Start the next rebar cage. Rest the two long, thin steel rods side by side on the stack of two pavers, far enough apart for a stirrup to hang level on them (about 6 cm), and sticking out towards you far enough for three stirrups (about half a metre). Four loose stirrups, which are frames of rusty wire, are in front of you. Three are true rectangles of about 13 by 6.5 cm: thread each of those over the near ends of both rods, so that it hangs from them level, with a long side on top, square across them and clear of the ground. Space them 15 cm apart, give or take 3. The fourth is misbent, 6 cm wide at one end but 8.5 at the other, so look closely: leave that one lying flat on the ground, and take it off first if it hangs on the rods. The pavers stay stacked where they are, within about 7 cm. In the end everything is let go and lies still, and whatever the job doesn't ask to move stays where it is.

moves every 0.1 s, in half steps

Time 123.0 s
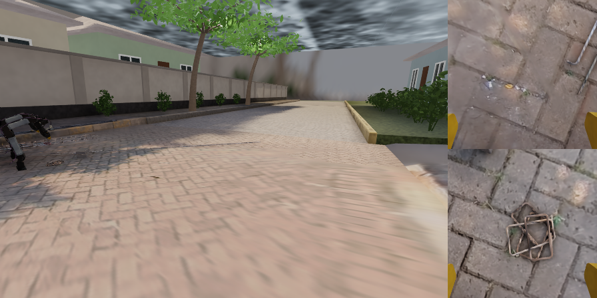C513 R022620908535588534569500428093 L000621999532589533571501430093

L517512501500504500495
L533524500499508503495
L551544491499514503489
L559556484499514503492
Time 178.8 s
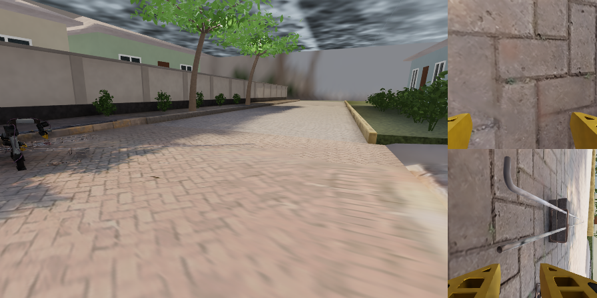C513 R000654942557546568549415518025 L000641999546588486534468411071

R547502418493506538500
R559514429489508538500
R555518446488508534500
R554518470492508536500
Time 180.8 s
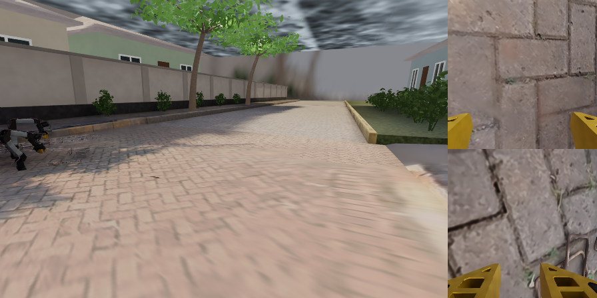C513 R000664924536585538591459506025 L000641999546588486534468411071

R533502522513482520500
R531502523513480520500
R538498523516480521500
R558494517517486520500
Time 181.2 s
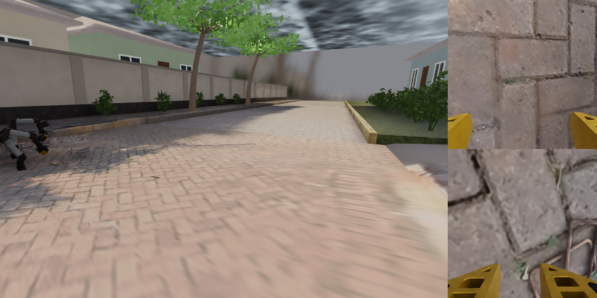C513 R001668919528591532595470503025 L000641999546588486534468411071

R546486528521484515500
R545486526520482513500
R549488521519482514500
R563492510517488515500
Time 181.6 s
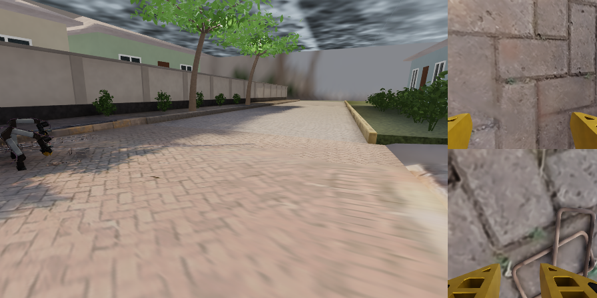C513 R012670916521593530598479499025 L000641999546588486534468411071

R546492513516486511500
R544494510515486512500
R549494507513486513500
R565498498512490516500
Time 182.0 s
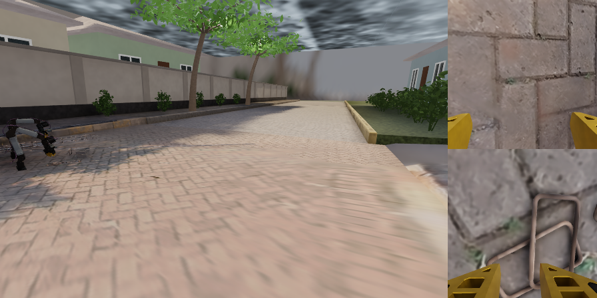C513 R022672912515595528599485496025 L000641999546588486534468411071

R549498502513490513500
R546500506512490511500
R552500507513490513500
R569504504511494514500
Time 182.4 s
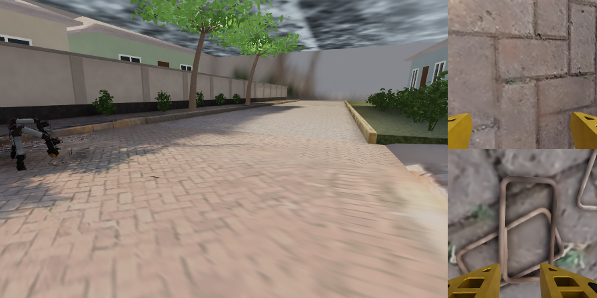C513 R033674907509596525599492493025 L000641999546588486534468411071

R554502506512494511500
R545516511511492510500
R540526517513490509500
R545534519513492509500
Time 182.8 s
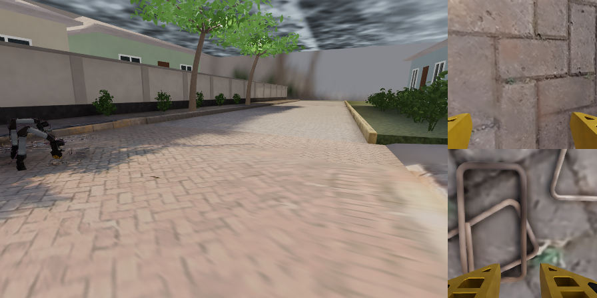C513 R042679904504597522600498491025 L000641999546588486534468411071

R529540519515492505500
R516534525517490501500
R508530531518490495500
R506528532518490495500
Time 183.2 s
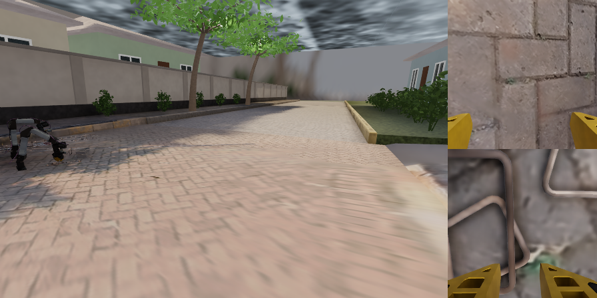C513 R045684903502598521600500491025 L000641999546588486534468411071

R499530529519492497500
R498526530519492497500
R497524528519492497500
R497516528518492498500
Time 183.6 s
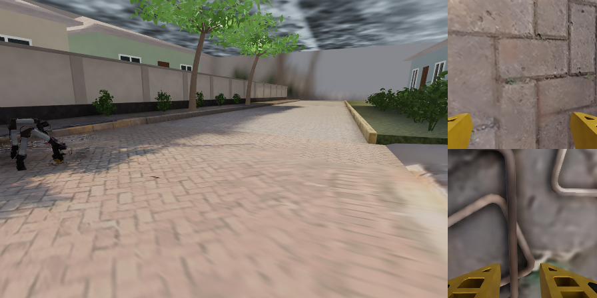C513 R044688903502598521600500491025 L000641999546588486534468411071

R498516530519492497500
R495518529518492498500
R491522527518492498500
R494516528518492498500
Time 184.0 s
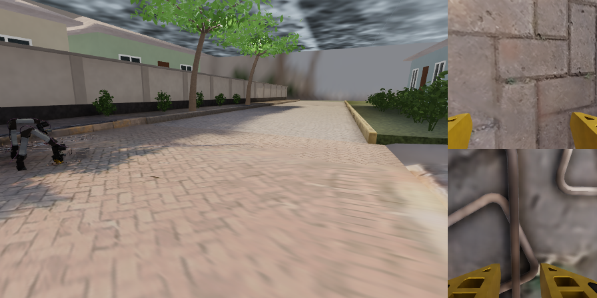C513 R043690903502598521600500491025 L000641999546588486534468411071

R497510528518492498500
R499506529518492498500
R499504529518492498500
R499504529518492498500
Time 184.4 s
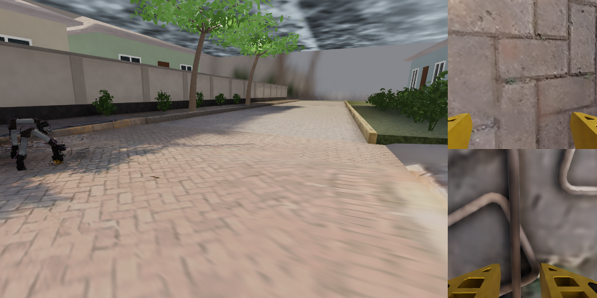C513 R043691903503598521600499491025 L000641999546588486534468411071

R498504530518492498500
R497504525516492499500
R497502521513494501500
R498500515510496501500
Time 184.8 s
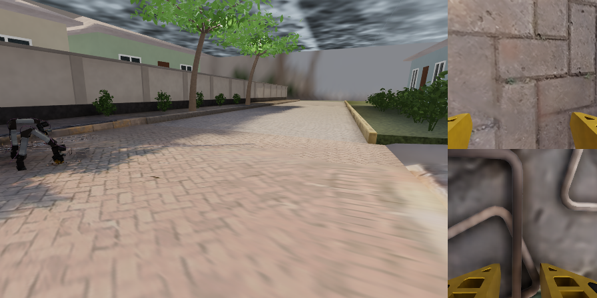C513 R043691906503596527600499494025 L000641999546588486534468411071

R498500511
R498500504
hold
hold
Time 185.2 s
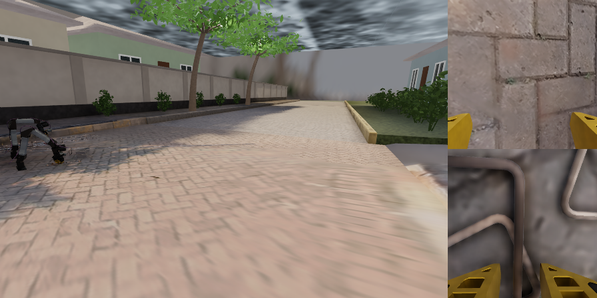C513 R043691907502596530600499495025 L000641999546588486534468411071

hold
hold
R499500498498500501475
R499500498498500501475
R499500498498500501491
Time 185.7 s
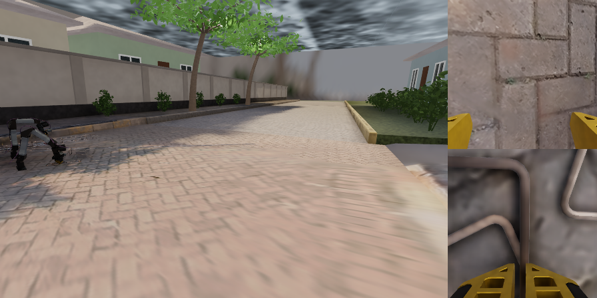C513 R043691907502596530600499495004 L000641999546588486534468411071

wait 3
R492484495
R484468494
R492454495
R499440498
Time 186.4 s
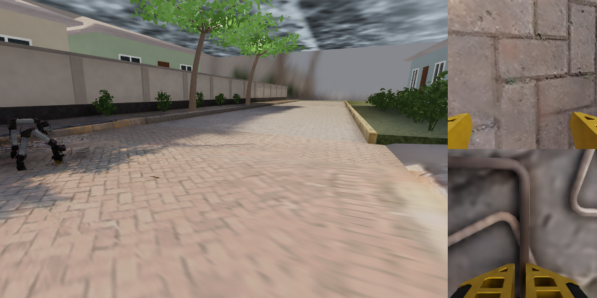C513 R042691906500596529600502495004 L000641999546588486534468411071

R508442502
R512450504500500493497
R506462501500500493497
R504466500501502494497
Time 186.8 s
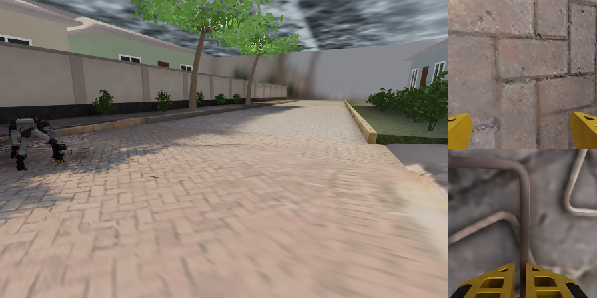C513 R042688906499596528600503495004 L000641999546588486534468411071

R506466498500502493497
R507466500502502492497
R510468501502502492497
R510478501500502493497
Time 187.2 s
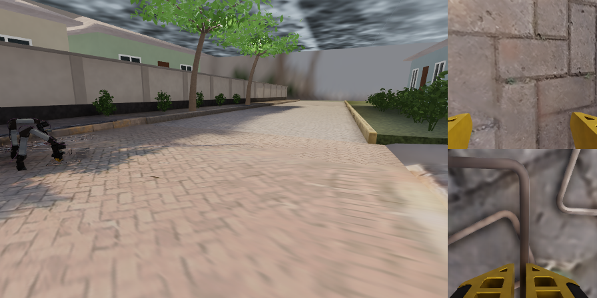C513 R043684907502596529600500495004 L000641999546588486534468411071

R504492500
R501502497
R501504497
hold
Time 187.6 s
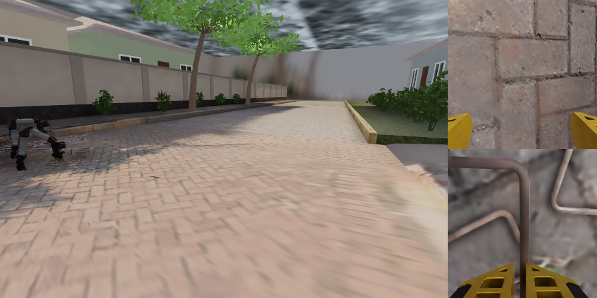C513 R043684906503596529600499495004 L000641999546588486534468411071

hold
R490478499
R481454500
R461426518506494494497
